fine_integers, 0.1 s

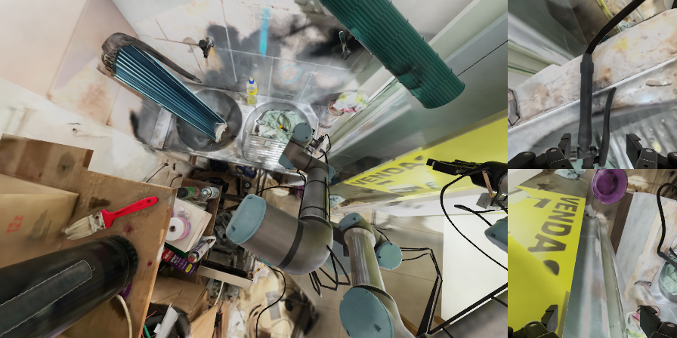R 375 -311 408, 46 0 -89, 1 100 1, 88. L 539 51 72, 15 -32 -93, -81 50 -30, 64. Camera 249 330 975, 15 1 -99, 3 -100 -1
37521,-31127,40846,162,26667,96,8760,53921,5124,7241,14481,-27027,5640,6377

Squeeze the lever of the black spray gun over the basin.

37522,-31127,40849,162,26667,95,8760,54577,4219,5437,14467,-27037,5795,6360
